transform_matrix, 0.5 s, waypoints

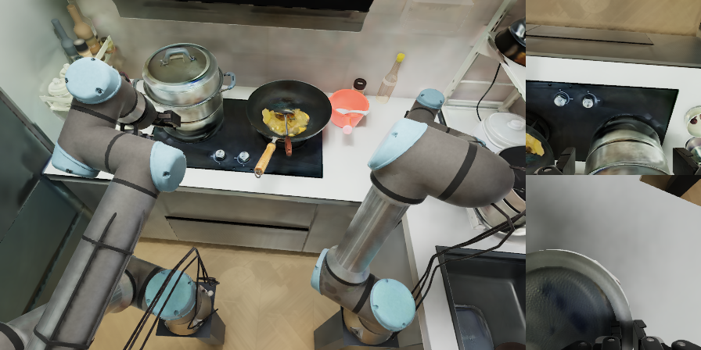R 564 -445 74, 0 0 -100, -34 94 0, 14. L 373 343 424, 47 1 -88, -2 100 -1, 87. Camera -162 49 1031, 55 1 -84, 4 -100 1
right matrix: -0.942 -0.336 -0.004 0.564 -0.336 0.942 -0.003 -0.445 0.004 -0.002 -1.000 0.074; gripper: 0.014
left matrix: -0.880 -0.022 0.474 0.373 -0.022 1.000 0.005 0.343 -0.474 -0.006 -0.881 0.424; gripper: 0.087

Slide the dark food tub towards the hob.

right matrix: -0.964 -0.265 -0.003 0.528 -0.265 0.964 -0.003 -0.427 0.004 -0.003 -1.000 0.073; gripper: 0.000
